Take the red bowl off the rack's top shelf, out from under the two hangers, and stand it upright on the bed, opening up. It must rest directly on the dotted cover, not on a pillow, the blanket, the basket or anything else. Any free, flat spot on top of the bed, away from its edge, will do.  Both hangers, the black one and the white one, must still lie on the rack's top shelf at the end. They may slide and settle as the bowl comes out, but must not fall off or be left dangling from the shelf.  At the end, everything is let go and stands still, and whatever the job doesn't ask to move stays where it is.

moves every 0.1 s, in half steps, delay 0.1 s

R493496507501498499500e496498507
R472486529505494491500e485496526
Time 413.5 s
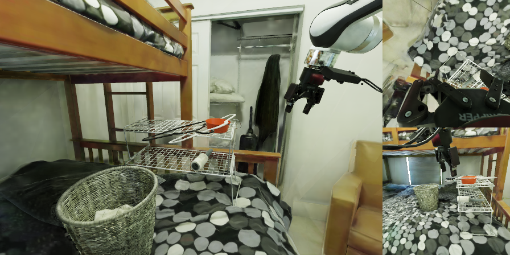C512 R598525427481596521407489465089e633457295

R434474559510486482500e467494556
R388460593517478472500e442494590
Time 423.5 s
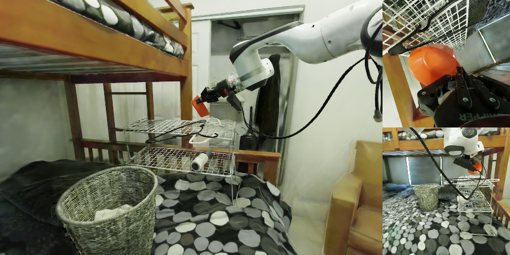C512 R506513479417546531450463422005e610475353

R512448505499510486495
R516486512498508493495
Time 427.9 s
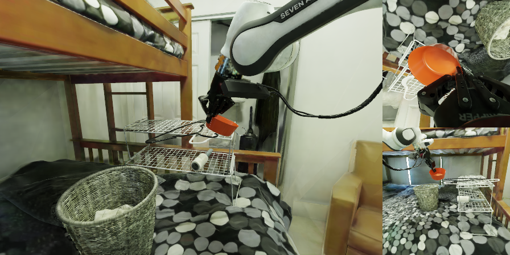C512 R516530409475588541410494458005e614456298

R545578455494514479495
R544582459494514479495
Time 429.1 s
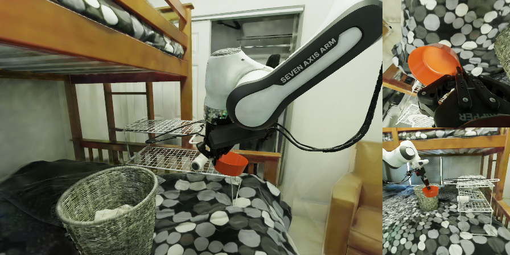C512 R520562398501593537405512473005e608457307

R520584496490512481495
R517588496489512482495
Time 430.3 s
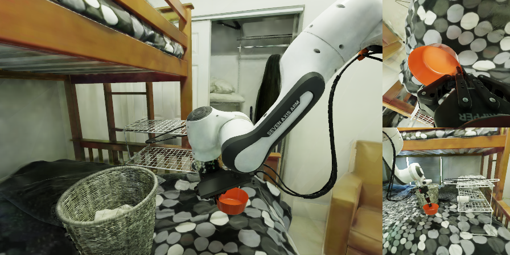C512 R522599398519593531405525483005e599469340

R508580491
R508584491
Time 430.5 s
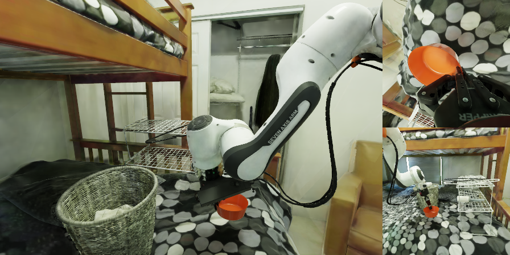C512 R522606398519593531405525482005e598472343

R507584493
R508586494
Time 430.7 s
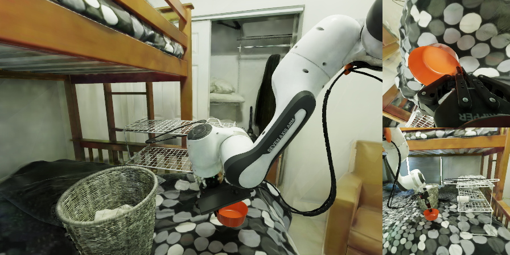C512 R522610398519593531405525482005e597474346

R508578491
R508568491
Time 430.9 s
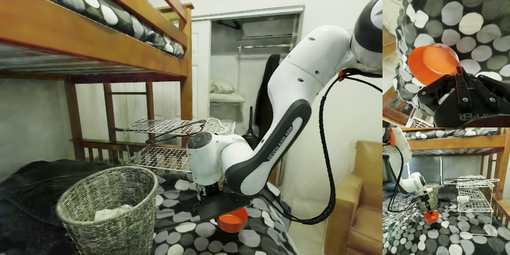C512 R522616398519593531405525482005e595477349

R507556493
R505546494
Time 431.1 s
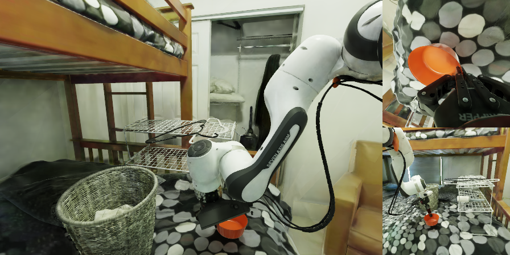C512 R523621398519593530405525482005e593480351

R507538493
R507532493
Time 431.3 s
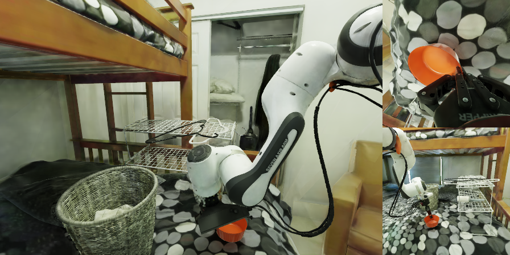C512 R522625398519593530405525482005e592482353

R507524493
R509522492
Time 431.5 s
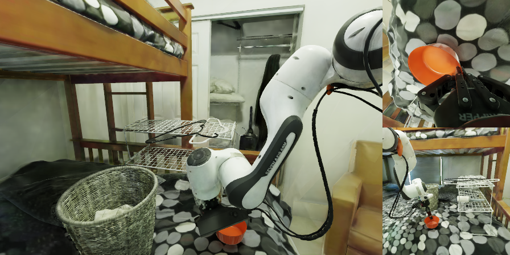C512 R522627398519593530405525482005e591483354

R509520492
R509522492
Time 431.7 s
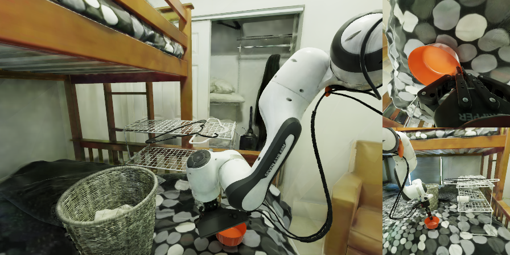C512 R522628398519593530405525483005e590484354

R509522492
R508516491
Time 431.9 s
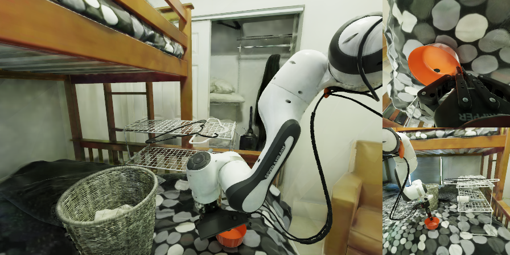C512 R522629398519593530405525483005e590485355

R508510491
R509508490
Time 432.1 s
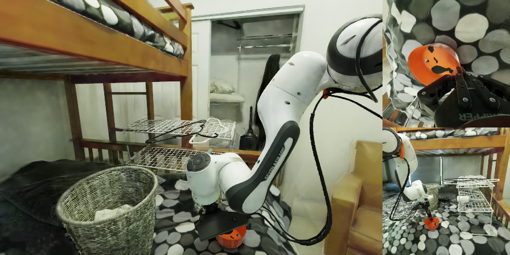C512 R522630398519593531405525482005e590485355

R511508491
R511508491
R511508491
R511508491
R511508491
R511508491497500497525
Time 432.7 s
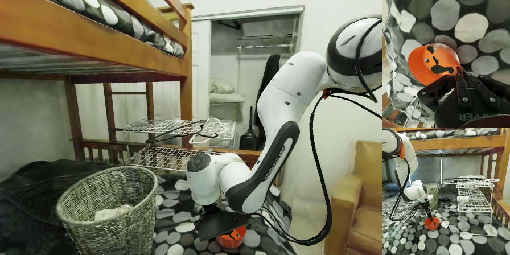C512 R522630398519593531405525482005e590485355

R511508491497500497525
R511506491499500499523
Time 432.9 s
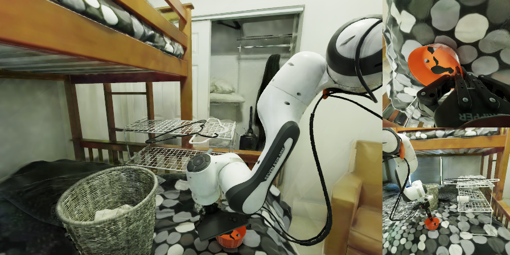C512 R523632398520593530405526482016e589486355

R503496497500500500514
R496488502501500501505
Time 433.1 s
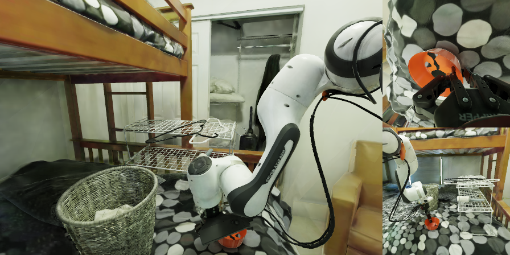C512 R524633397520594529405526482030e589486356

R495484506
R496484504
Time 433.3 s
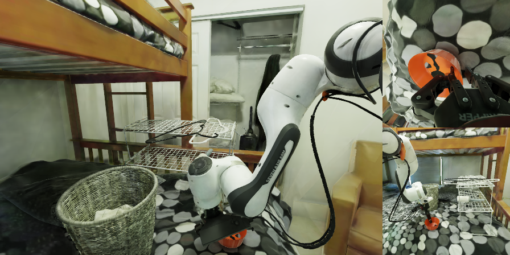C512 R524633397520594529405526482030e589486356

R496486504
R497488503
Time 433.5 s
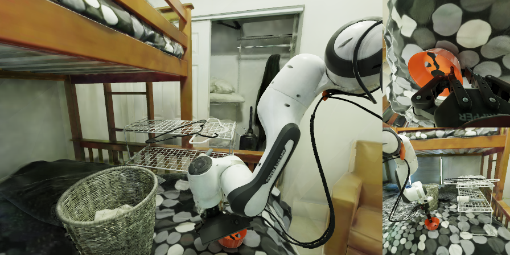C512 R524632397520594529405526482030e589486356

R500492500
R500498497
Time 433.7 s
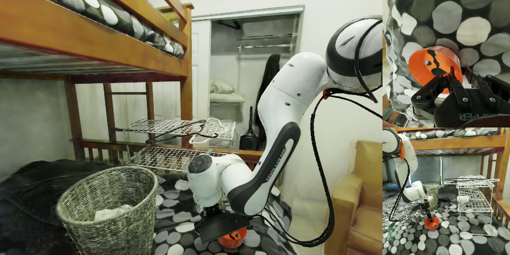C512 R523631398519593530405525482030e590485355

R501500496
R498464487
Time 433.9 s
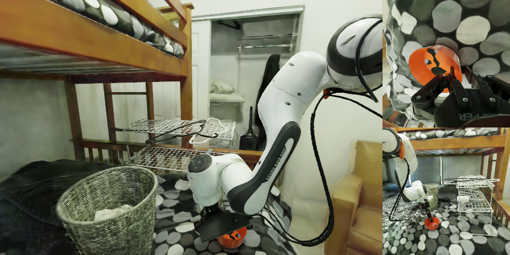C512 R523631398519593530405525482030e590485355

R493424481
R491388474
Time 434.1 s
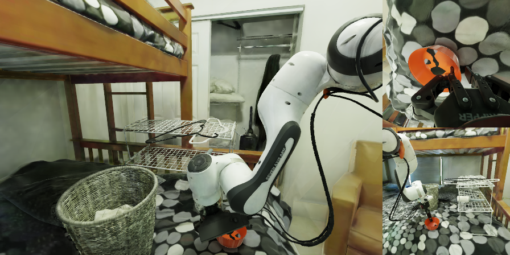C512 R522630397518594530405525482030e590484354

R495364472
R509396478
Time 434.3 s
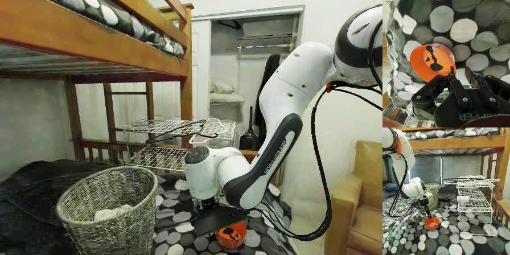C512 R519622395518594530404523483030e591480351

R519438488500500494500
R527478494498500493500
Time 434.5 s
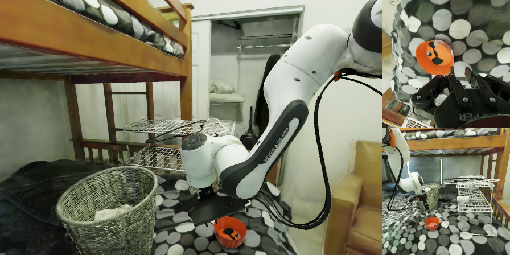C512 R517613394517593531404524483030e593476346

R525500498495500493500
R520506499494500495500
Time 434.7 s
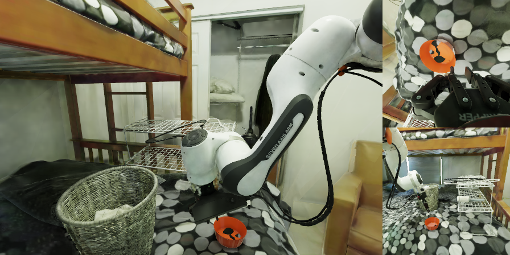C512 R519611393518593532405525483030e593474344

R516506500496500496500
R510502501
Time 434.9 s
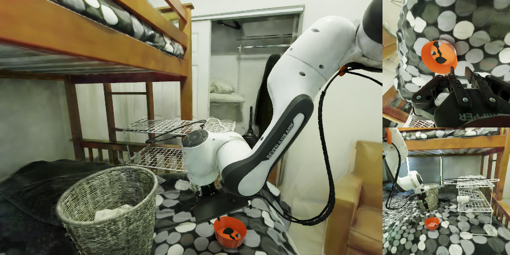C512 R520611393519593531405525483030e594474344

R504502498
hold
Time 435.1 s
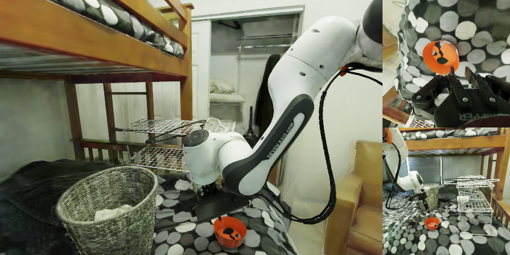C512 R521612394520593531405526482030e594474344

hold
hold
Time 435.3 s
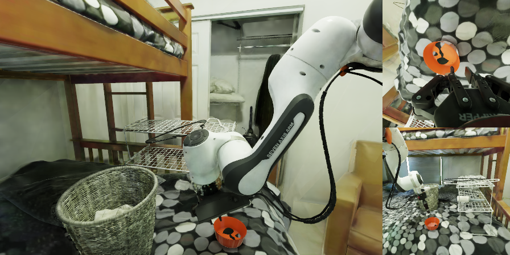C512 R521611393520593530405526482030e594474344

hold
hold
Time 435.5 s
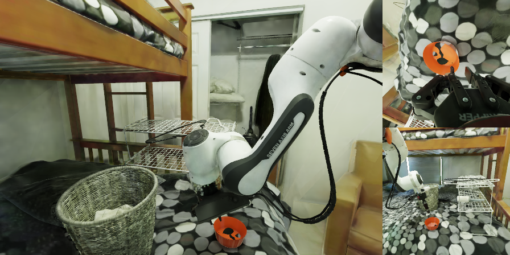C512 R521611393520593530405526482030e594474344

hold
hold
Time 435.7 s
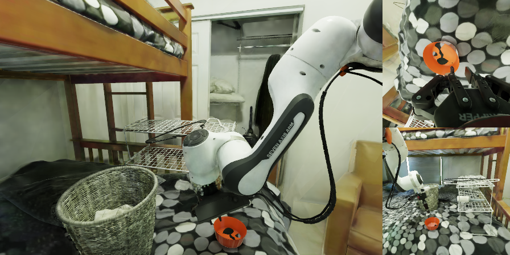C512 R521611393520593530405526482030e594474344

hold
hold
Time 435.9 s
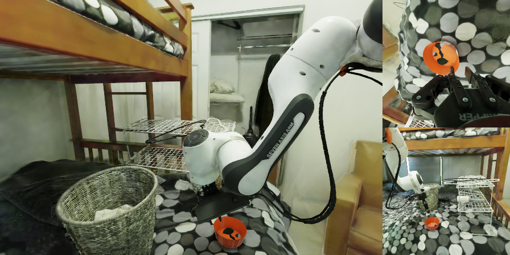C512 R521612393520593530405526482030e594474344

hold
hold
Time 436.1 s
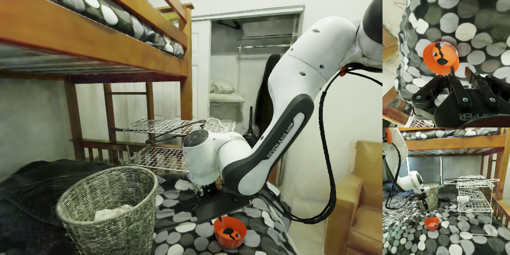C512 R521612393520593530405526482030e594474344

hold
hold
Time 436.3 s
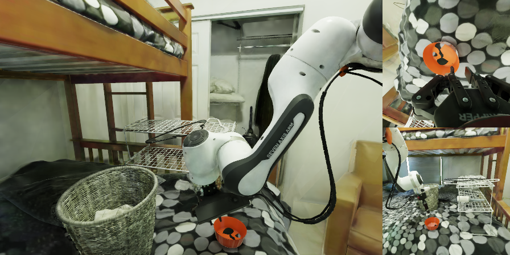C512 R521612393520593530405526482030e594474344

hold
hold
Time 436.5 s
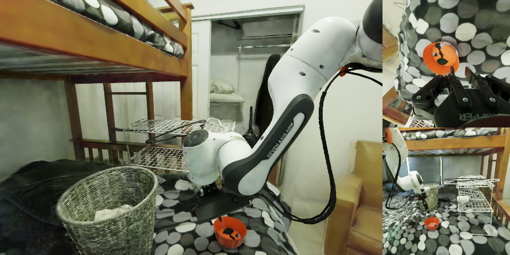C512 R521612393520593530405526482030e594474344

hold
hold
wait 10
done
